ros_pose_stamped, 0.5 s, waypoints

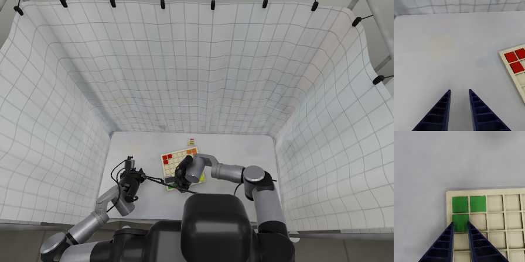R 301 136 22, -12 46 -88, 97 26 0, 22. L 369 340 72, 70 0 -71, 0 -100 -1, 30. Camera 58 14 1244, 42 1 -91, 2 -100 0
right_pose: {position: {x: 0.3009, y: 0.1363, z: 0.0223}, orientation: {x: -0.591, y: -0.769, z: -0.149, w: 0.193}}
right_gripper: {position: 0.0220}
left_pose: {position: {x: 0.3691, y: 0.3395, z: 0.0718}, orientation: {x: -0.925, y: 0.002, z: -0.381, w: 0.002}}
left_gripper: {position: 0.0300}

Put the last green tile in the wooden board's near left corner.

right_pose: {position: {x: 0.3011, y: 0.1353, z: 0.0203}, orientation: {x: -0.595, y: -0.765, z: -0.150, w: 0.194}}
right_gripper: {position: 0.0348}
left_pose: {position: {x: 0.3691, y: 0.3397, z: 0.0717}, orientation: {x: -0.925, y: 0.001, z: -0.381, w: 0.002}}
left_gripper: {position: 0.0294}
